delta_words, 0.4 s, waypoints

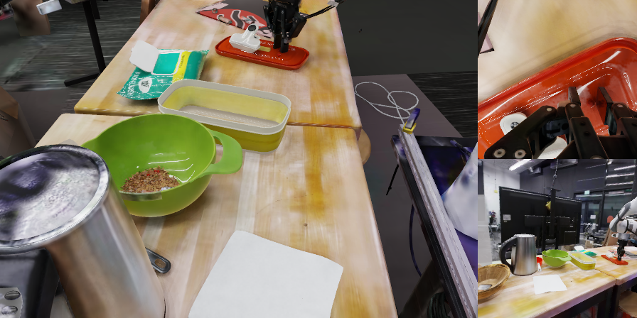R 107 412 930, -3 100 -3, 58 -1 -81, 24. Camera 439, 0 65 76, 100 0 0

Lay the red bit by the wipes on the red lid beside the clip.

R right 2 up 2 near 2 tipaway 0 close 1
